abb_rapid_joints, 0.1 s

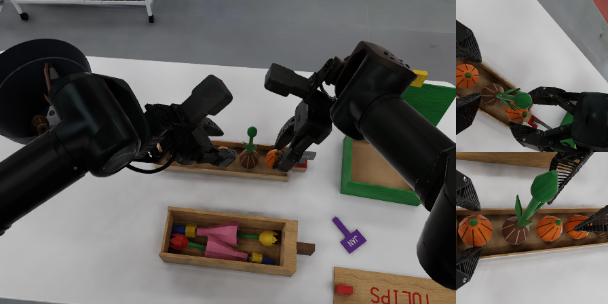R joints -74 -15 94 -39 -31 21 71, 523 -94 37, -23 40 -89, 96 -6 -27, 50. L joints -50 30 -55 -99 46 65 -4, 523 16 90, 38 -45 -81, -80 -59 -5, 43. Camera 151 -25 831, 43 4 -90, 10 -100 0
T_ROB_R: MoveAbsJ [-74.1,-15.0,94.3,-39.0,-30.7,21.2,70.9], vmax, fine, tool0;
T_ROB_R: g_MoveTo 49.7;
T_ROB_L: MoveAbsJ [-49.7,30.2,-55.0,-98.9,46.4,65.3,-4.3], vmax, fine, tool0;
T_ROB_L: g_MoveTo 43.3;

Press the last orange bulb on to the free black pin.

T_ROB_R: MoveAbsJ [-74.8,-18.6,94.0,-46.0,-31.4,23.5,68.2], vmax, fine, tool0;
T_ROB_R: g_MoveTo 59.5;
T_ROB_L: g_MoveTo 44.3;
